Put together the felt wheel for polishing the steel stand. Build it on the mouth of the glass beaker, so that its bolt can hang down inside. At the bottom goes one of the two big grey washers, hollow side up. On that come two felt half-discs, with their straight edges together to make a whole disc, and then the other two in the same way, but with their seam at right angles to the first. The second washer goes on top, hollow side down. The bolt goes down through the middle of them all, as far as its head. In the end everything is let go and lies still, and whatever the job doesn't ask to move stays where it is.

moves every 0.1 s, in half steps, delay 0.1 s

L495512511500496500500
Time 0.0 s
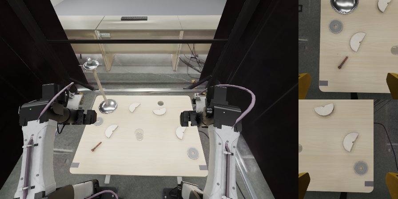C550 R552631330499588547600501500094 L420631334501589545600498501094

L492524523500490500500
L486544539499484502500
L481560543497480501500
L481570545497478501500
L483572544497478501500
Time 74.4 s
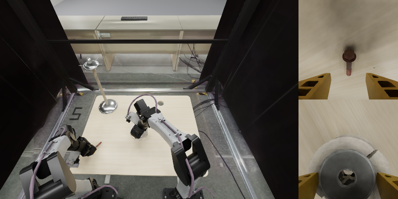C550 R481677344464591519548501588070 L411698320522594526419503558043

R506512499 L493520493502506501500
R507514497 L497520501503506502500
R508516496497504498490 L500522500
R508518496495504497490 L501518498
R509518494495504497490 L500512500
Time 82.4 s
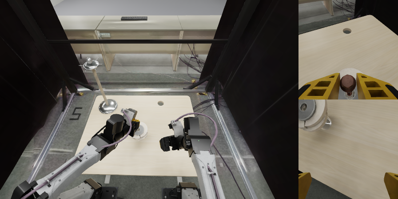C550 R526663319465585539592524531090 L481655346547547575586494450019

R499508494 L515516503509506508490
R499508494 L513516502509506508490
R499506494 L511512502507506507490
R498506496 L507506500504504505490
R498506496 L507502500
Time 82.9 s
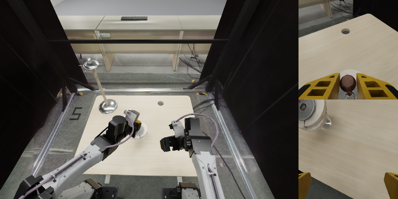C550 R527664318464585539592525530090 L483658347548547575585499447019

R498506496 L506500499
R498506496 L506500499
R497504498 L506500499
R497504498 L504500501
hold
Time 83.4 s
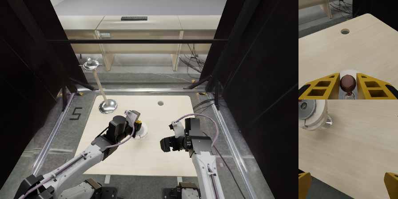C550 R527664318463585539592526531090 L483658347548546574584500446019

hold
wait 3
L498504496503498499490
L496508492504500501490
L493512488504500501490
L492502490
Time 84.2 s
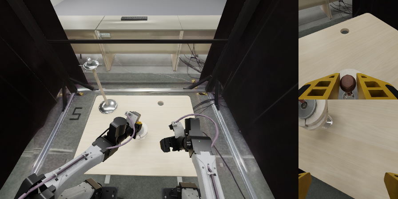C550 R526664318463585538591526531090 L483661346548546575584501446019

L494496494
L497490498507500497490
L497488498505500496490
L498488496
L498486499
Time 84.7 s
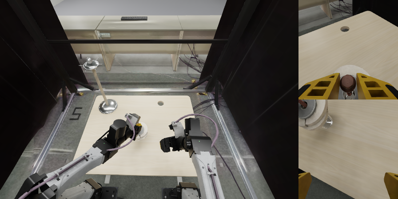C550 R526664318463585538591526531090 L483663345548546575584502445019

L498486499
L498486499
L498486499
L498490499
L498496499
hold
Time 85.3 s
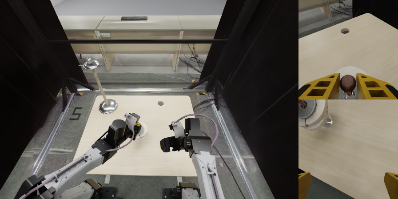C550 R526664318463585538591526531090 L483661345548544576584502445019

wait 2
L500504500
L500506500
L500510500
L500514500
L500518500
L500522500
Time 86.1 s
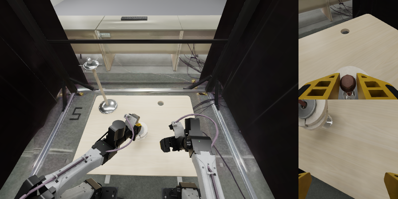C550 R526664318463585538591526531090 L483662345549543576584502445019

L502524501
L502528501
L502532501
L502534501495500504490
L502534501495500504490
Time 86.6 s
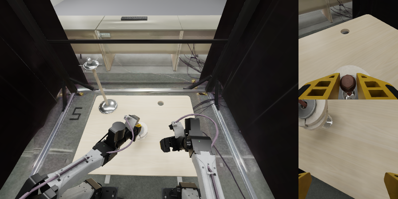C550 R526664318463585538591526531090 L483664345549541577584502445019

L502532501
L502534501
L502534501
L502534501495500504490
L500532500495500504490
